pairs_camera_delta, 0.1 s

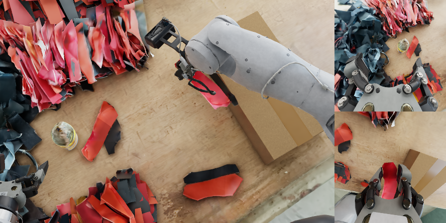R 46 -113 1019, -20 8 98, 67 -72 19, 40. L -340 120 906, -6 -63 78, 100 -7 2, 121. Camera 1119, 0 -26 -97

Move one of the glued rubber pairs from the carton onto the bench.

R: position x=-9 y=+21 z=+56 rotation rx=-0.5 ry=+0.7 rz=+1.9 grip=-26
